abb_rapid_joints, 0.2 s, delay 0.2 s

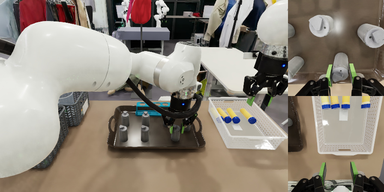R joints 8 -11 -7 -123 -1 113 4, 498 -400 208, -1 1 -100, -1 -100 -1, 54. L joints -49 43 5 -69 -2 112 -44, 520 -129 60, 0 1 -100, 0 -100 -1, 35. Camera -17 0 532, 86 0 -51, 1 -100 0
T_ROB_R: MoveAbsJ [7.7,-11.2,-6.7,-123.5,-0.8,113.3,3.6], vmax, fine, tool0;
T_ROB_R: g_MoveTo 54.2;
T_ROB_L: MoveAbsJ [-49.0,42.9,5.1,-68.5,-2.3,111.5,-43.7], vmax, fine, tool0;
T_ROB_L: g_MoveTo 34.5;

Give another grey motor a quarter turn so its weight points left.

T_ROB_R: g_MoveTo 54.0;
T_ROB_L: MoveAbsJ [-48.0,40.5,4.0,-69.7,-2.9,111.7,-34.6], vmax, fine, tool0;
T_ROB_L: g_MoveTo 53.1;
